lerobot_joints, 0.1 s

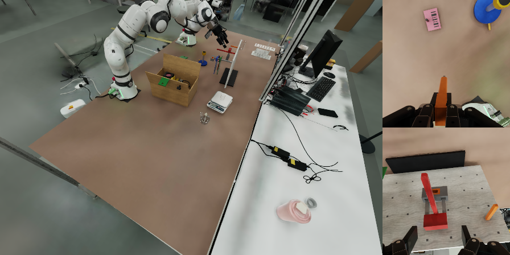R joints 49 45 16 -68 -62 128 -91, 529 172 264, 71 12 -69, -10 99 7, 70. L joints -27 -40 6 -153 7 105 18, 288 440 278, -12 8 -99, -67 -74 2, 15. Camera 847 -1159 868, -23 55 -81, 88 47 7
{"right_j1.pos": 49.0, "right_j2.pos": 45.0, "right_j3.pos": 16.4, "right_j4.pos": -67.7, "right_j5.pos": -61.6, "right_j6.pos": 128.1, "right_j7.pos": -91.4, "right_grip.pos": 80, "left_j1.pos": -26.7, "left_j2.pos": -40.0, "left_j3.pos": 5.7, "left_j4.pos": -153.4, "left_j5.pos": 6.6, "left_j6.pos": 105.2, "left_j7.pos": 17.9, "left_grip.pos": 17}

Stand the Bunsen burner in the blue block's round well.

{"right_j1.pos": 50.0, "right_j2.pos": 41.0, "right_j3.pos": 17.0, "right_j4.pos": -71.9, "right_j5.pos": -56.7, "right_j6.pos": 125.6, "right_j7.pos": -73.1, "right_grip.pos": 80, "left_j1.pos": -26.7, "left_j2.pos": -40.0, "left_j3.pos": 5.7, "left_j4.pos": -153.4, "left_j5.pos": 6.6, "left_j6.pos": 105.2, "left_j7.pos": 17.9, "left_grip.pos": 0}
